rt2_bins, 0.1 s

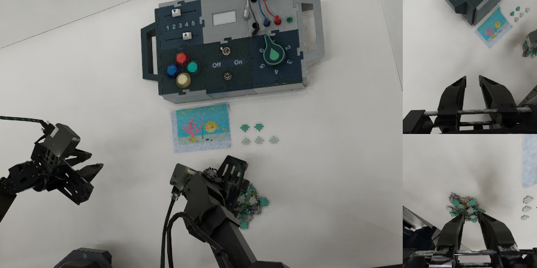R 210 -38 30, -15 -14 -98, 94 -33 -10, 27. L 282 266 137, 24 -22 -94, -61 -79 3, 30. Camera 292 -200 859, 7 29 -95, 2 -96 -29

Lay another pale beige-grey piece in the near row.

0 128 128 128 128 128 128 157 128 128 128 128 128 128 143
